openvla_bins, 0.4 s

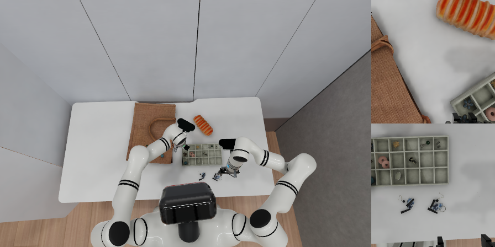R 207 246 1106, 0 45 90, 100 -3 1, 59. L -18 130 1278, 5 24 97, 87 47 -16, 16. Camera 1303, 0 -35 -94

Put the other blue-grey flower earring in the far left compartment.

128 128 128 128 128 128 255 134 130 137 131 130 126 0
